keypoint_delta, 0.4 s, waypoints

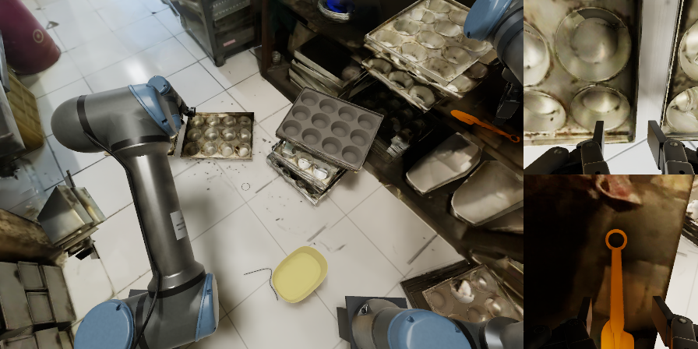R 626 512 427, 28 94 -20, -58 0 -82, 54. L -373 914 766, 1 94 33, -100 -1 5, 40. Camera 1007, -1 90 44, 100 1 0

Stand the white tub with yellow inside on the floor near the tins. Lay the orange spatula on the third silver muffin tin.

R500500500503500504498500496 L674428430515505499520503472
